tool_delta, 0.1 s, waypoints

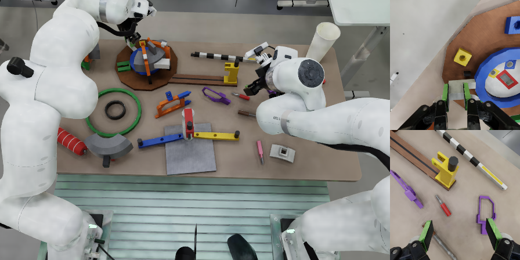R 230 902 630, -18 83 53, 79 -20 58, 82. L -249 975 865, -5 100 4, 67 7 -74, 27. Camera 1036, 1 90 44, 100 -1 0

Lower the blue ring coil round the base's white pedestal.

L500499503498500500473
